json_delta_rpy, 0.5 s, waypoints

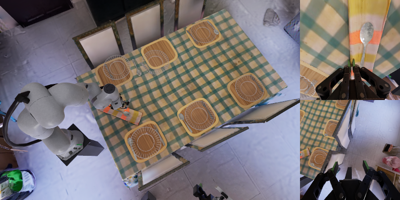R 354 -440 401, 48 1 -88, 2 -100 -1, 88. L 409 334 26, -2 2 -100, -92 -38 1, 9. Camera 282 -116 1412, 22 19 -96, 67 -75 0

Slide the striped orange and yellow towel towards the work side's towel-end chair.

{"left": {"position": {"x": 117.3, "y": -54.1, "z": -1.2}, "rotation": {"roll": -1.2, "pitch": -0.5, "yaw": 8.1}, "grip": 0.00}}
